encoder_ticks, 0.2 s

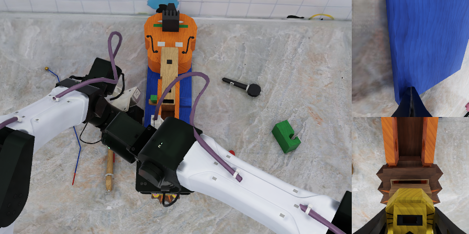R joints 57 112 101 -73 8 56, 237 13 130, 18 0 -98, 0 -100 0, 42. L joints -21 121 81 -36 35 -24, 374 65 23, -1 -60 -80, 0 -80 60, 0. Camera 1 8 841, 47 -2 -88, 1 -100 2
2698,3325,3197,1220,2139,2689,42,1811,3427,2971,1636,2446,1778,0

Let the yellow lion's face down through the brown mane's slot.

2700,3326,3191,1228,2143,2687,0,1812,3446,2955,1618,2411,1778,0
